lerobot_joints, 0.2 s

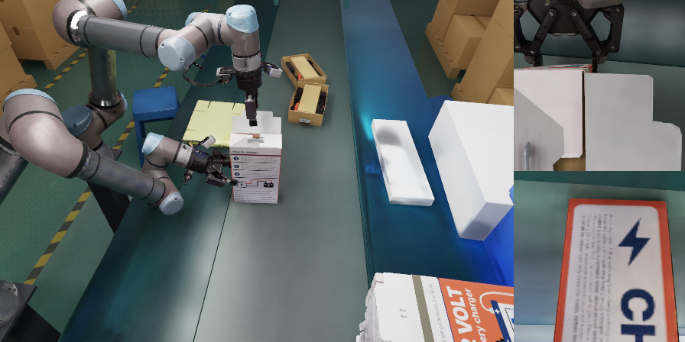R joints 131 -42 95 -203 -121 18, 607 210 112, 90 8 -43, -9 100 0, 69. L joints 73 -72 70 -93 -88 -21, 664 256 333, 11 1 -99, -10 100 0, 87. Camera 789 -594 961, -10 70 -71, 99 14 0
{"right_j1.pos": 130.5, "right_j2.pos": -41.8, "right_j3.pos": 95.3, "right_j4.pos": -203.0, "right_j5.pos": -121.4, "right_j6.pos": 18.0, "right_grip.pos": 79, "left_j1.pos": 73.4, "left_j2.pos": -71.5, "left_j3.pos": 69.8, "left_j4.pos": -93.3, "left_j5.pos": -87.7, "left_j6.pos": -21.4, "left_grip.pos": 100}

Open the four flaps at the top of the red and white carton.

{"right_j1.pos": 130.5, "right_j2.pos": -41.8, "right_j3.pos": 95.3, "right_j4.pos": -203.0, "right_j5.pos": -121.4, "right_j6.pos": 18.0, "right_grip.pos": 33, "left_j1.pos": 71.5, "left_j2.pos": -70.6, "left_j3.pos": 69.3, "left_j4.pos": -93.5, "left_j5.pos": -87.4, "left_j6.pos": -23.4, "left_grip.pos": 100}
